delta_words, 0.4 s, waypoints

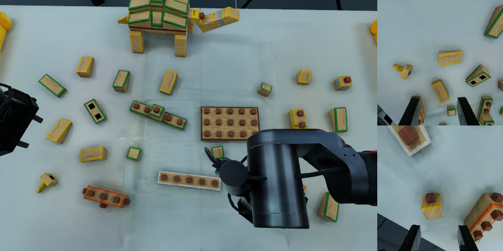R 166 548 -3, 21 97 -11, 57 -3 82, 47. L -330 472 130, 0 100 0, 36 0 93, 47. Camera 623, 1 96 29, 100 -1 0

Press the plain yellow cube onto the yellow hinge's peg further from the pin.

R left 12 down 12 near 8 tipnear 2 ccw 10 open 1 L left 1 up 1 away 1 tipaway 0 open 1
